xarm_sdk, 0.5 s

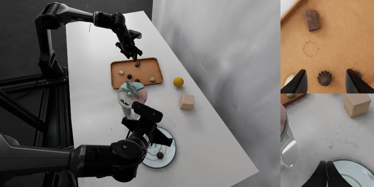R 389 -241 201, 52 53 -67, 70 -71 -1, 0. L 441 188 123, 24 6 -97, 58 -81 10, 40. Camera 282 -425 681, 18 54 -82, 95 -32 0
right.set_servo_cartesian([388.8, -240.8, 200.9, -179.0, -48.2, 44.0])
right.set_gripper_position(0)
left.set_servo_cartesian([441.3, 188.2, 122.7, 174.2, -13.2, 37.0])
left.set_gripper_position(338)

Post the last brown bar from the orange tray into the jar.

right.set_servo_cartesian([388.9, -240.8, 201.1, -179.0, -48.1, 44.0])
right.set_gripper_position(3)
left.set_servo_cartesian([480.6, 224.8, 89.5, 175.1, -11.3, 46.0])
left.set_gripper_position(332)
